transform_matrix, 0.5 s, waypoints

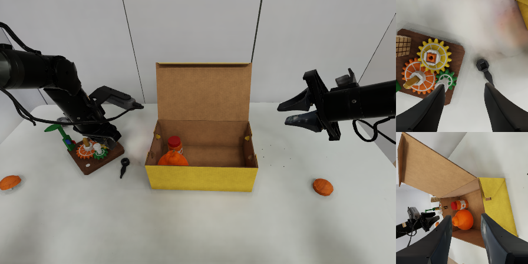R 385 -215 197, 50 66 -55, -19 -54 -82, 35. L 410 235 97, 19 -5 -98, -49 -87 -5, 48. Camera 15 -16 491, 73 1 -68, -1 -100 -2
right matrix: 0.843 -0.191 0.503 0.385 -0.518 -0.538 0.665 -0.215 0.143 -0.821 -0.553 0.197; gripper: 0.035
left matrix: 0.849 -0.491 0.195 0.410 -0.491 -0.870 -0.048 0.235 0.193 -0.055 -0.980 0.097; gripper: 0.048

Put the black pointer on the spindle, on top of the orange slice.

right matrix: 0.849 -0.187 0.494 0.385 -0.508 -0.546 0.666 -0.214 0.146 -0.817 -0.558 0.197; gripper: 0.034
left matrix: 0.963 -0.006 0.268 0.406 0.000 -1.000 -0.020 0.203 0.268 0.019 -0.963 0.051
